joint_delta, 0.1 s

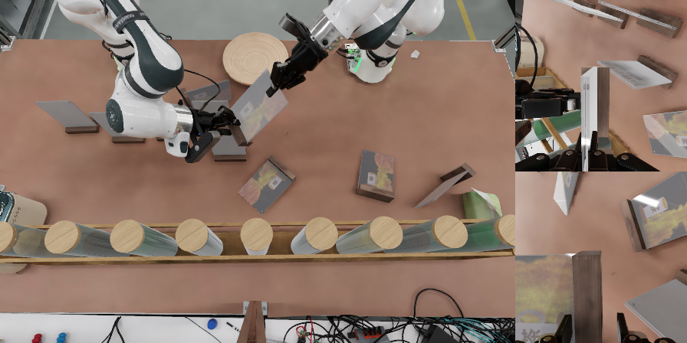R joints 12 14 20 -109 47 118 -18, 446 -62 292, -31 63 -71, 31 -63 -71, 45. L joints -58 -15 7 -138 -29 166 128, 394 54 396, 31 -63 -71, -32 63 -71, 7. Camera 874 19 1046, -35 0 -94, -1 100 0

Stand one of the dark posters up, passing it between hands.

R490485492504490469495511 L550446481458555466428493
